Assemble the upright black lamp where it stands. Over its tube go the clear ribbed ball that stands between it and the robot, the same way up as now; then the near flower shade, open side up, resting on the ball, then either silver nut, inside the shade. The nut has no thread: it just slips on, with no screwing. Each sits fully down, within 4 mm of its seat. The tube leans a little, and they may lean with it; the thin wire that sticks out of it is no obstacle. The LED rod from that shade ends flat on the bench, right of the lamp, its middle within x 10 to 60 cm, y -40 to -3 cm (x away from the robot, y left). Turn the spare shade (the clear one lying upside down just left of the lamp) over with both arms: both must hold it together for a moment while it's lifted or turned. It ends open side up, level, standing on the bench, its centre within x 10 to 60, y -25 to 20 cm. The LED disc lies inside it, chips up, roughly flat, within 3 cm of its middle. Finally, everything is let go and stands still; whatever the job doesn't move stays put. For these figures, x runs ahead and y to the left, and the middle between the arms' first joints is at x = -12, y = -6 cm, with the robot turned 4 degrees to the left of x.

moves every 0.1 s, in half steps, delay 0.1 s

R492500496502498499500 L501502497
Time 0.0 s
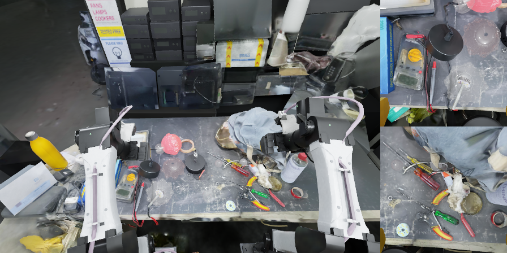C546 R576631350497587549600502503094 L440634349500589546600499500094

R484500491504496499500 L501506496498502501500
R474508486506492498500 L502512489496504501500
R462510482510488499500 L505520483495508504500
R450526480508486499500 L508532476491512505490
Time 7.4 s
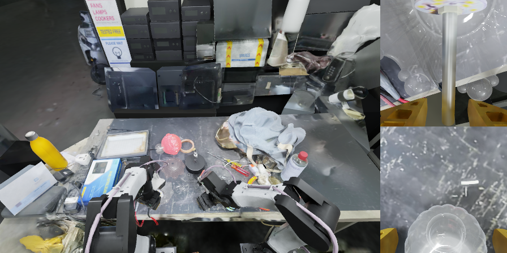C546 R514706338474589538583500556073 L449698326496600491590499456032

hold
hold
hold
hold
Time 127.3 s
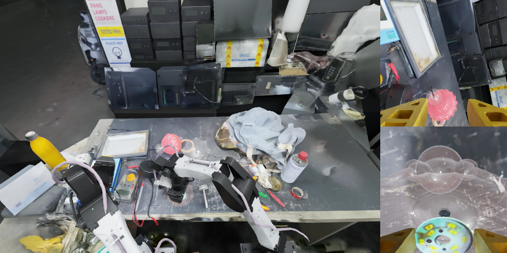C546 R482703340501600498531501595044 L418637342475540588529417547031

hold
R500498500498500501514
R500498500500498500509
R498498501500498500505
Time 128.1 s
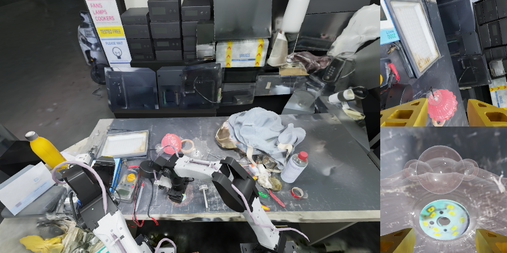C546 R482703340501600498531501595048 L418637342475540588529417547031

R476410517509500514500
R481390511509498514500
R487376505509498514500
R496362495510498516500
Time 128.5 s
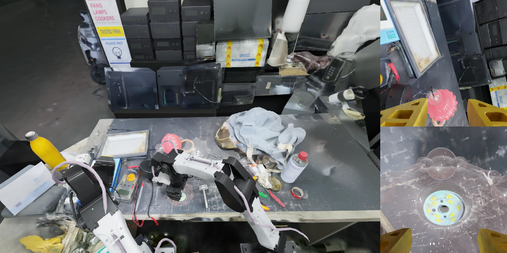C546 R482694340502600498531502595051 L418637342475540588529417547031

R500352487510498517500
R503358480510498516500
R502370476510496516500
R498398477509496514500
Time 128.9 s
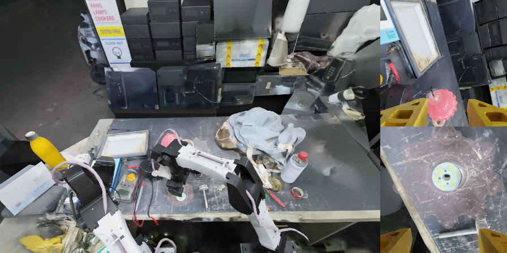C546 R484678338501600499531501595051 L418637342475540588529417547031

R497418480507496514500
R500448487505498509500
R501464491502500506500
R502472493
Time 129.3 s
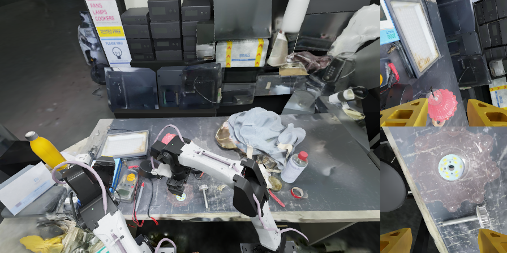C546 R485674336501600499531501595051 L418637342475540588529417547031

R501478496501500504500
R502484495
R505488496501500502500
R509494495499500498500
R509494495
R507494495
R507494495
R507494495
R507494495
R507494495
R507494495
R505494496
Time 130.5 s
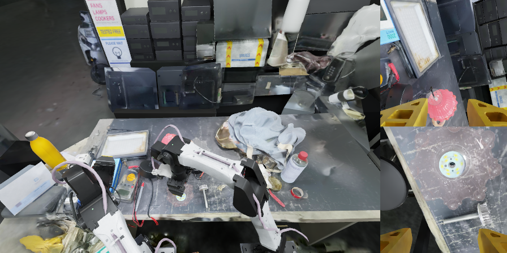C546 R486674335501600498531501595051 L418637342475540588529417547031

R504494499
R502492499
R502492499
R502492499
R502492499
R502492499
R502492499
R502492499
R502492499
R502492499
R502492499
R502492499
R500492500
R500492500
R500494500
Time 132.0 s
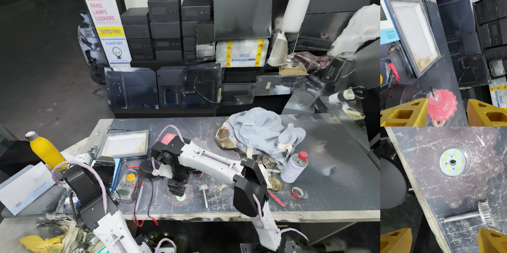C546 R486674335502600498531501595051 L418637342475540588529417547031

R500494500
R500496500
R498496501
R498496501
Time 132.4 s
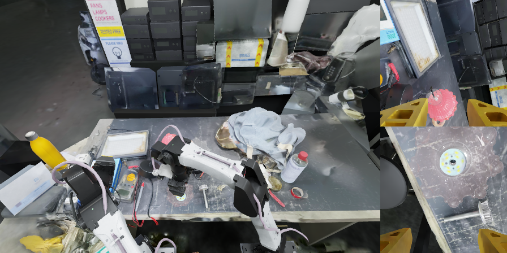C546 R486674335502600498531501595051 L418637342475540588529417547031

R498496501
R498496501
R498496501
R498496501
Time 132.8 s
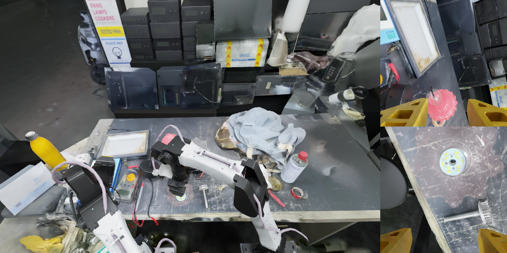C546 R486674335502600498531501595051 L418637342475540588529417547031

R498496501
R498496501
R498496501
R498496501
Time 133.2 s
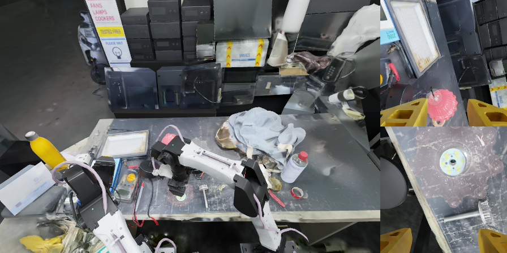C546 R487674335502600498531501595051 L418637342475540588529417547031

R498496501
done
